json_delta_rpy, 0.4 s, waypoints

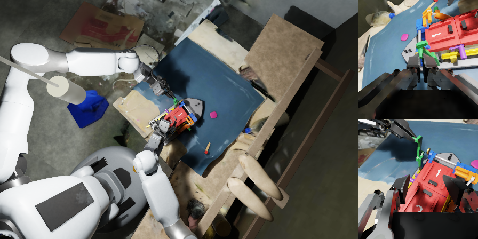R 508 96 128, 67 39 -62, 50 -86 0, 60. L 588 175 126, 29 -76 -58, -90 -1 -44, 7. Camera 463 -40 1087, 8 11 -99, 81 -59 0

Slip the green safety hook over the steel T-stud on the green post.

{"right": {"position": {"x": -0.1, "y": 0.1, "z": 0.0}, "rotation": {"roll": -0.1, "pitch": -0.1, "yaw": 0.0}}, "left": {"position": {"x": 0.1, "y": 0.0, "z": 0.0}, "rotation": {"roll": -0.1, "pitch": 0.0, "yaw": 0.0}, "grip": 0.20}}
